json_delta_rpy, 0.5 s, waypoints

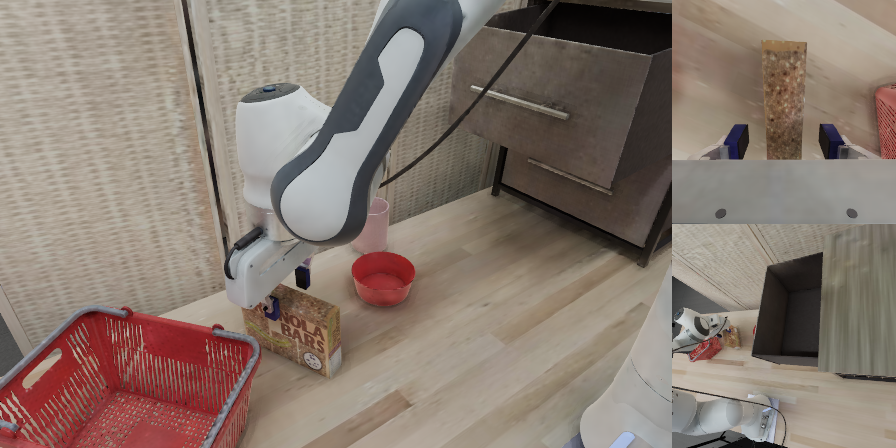R 400 277 123, 0 0 -100, -44 90 0, 65. Camera -72 490 566, 72 -45 -53, -54 -84 -2

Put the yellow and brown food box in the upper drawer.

{"arm": {"position": {"x": 0.8, "y": 1.0, "z": -15.8}, "rotation": {"roll": 0.0, "pitch": -0.2, "yaw": 0.0}, "grip": 0.80}}
